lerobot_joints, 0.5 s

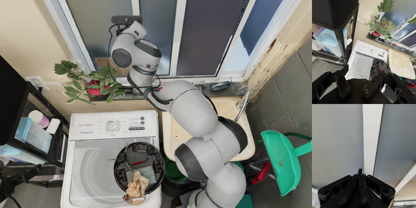R joints 26 13 -18 -89 -56 150 68, 810 -249 763, 85 -33 -41, -36 -93 0, 0. L joints -5 -65 15 -162 -12 129 11, 361 320 614, 52 -35 -77, -13 -93 34, 88. Camera 51 -84 1406, 45 -17 -88, -35 -93 0
{"right_j1.pos": 26.4, "right_j2.pos": 13.3, "right_j3.pos": -18.3, "right_j4.pos": -88.8, "right_j5.pos": -55.9, "right_j6.pos": 150.1, "right_j7.pos": 68.5, "right_grip.pos": 0, "left_j1.pos": -5.5, "left_j2.pos": -65.0, "left_j3.pos": 15.3, "left_j4.pos": -162.4, "left_j5.pos": -12.5, "left_j6.pos": 128.8, "left_j7.pos": 11.4, "left_grip.pos": 100}

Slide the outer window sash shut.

{"right_j1.pos": 22.5, "right_j2.pos": 5.5, "right_j3.pos": -22.0, "right_j4.pos": -98.1, "right_j5.pos": -58.8, "right_j6.pos": 154.8, "right_j7.pos": 67.7, "right_grip.pos": 0, "left_j1.pos": -5.5, "left_j2.pos": -65.0, "left_j3.pos": 15.3, "left_j4.pos": -162.3, "left_j5.pos": -12.5, "left_j6.pos": 128.7, "left_j7.pos": 11.4, "left_grip.pos": 100}
